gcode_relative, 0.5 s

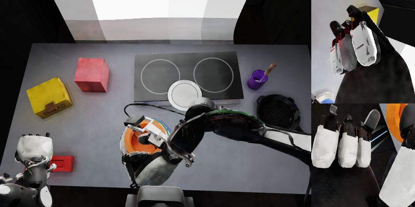R 258 65 232, 34 16 -93, 89 -38 26, 37, tips 44 103 67, 46 40 74, 26 75 5, 39 74 -10, 51 73 -28. L 244 409 92, -6 21 -98, 97 23 -1, 75, tips 14 -123 79, 16 -22 82, 18 -73 13, 35 -73 3, 51 -72 -7. Camera 150 -8 870, 36 4 -93, 2 -100 -4

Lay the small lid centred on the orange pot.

T1 G91 G1 X43.0 Y-49.6 Z29.0 A-5.2 B-18.3 C8.5 S31.6
T1 M100 (thumb) 0.1 -0.9 -0.2
T2 G91 G1 X1.0 Y2.1 Z-22.4 A-10.4 B-2.6 C-10.5 S80.8
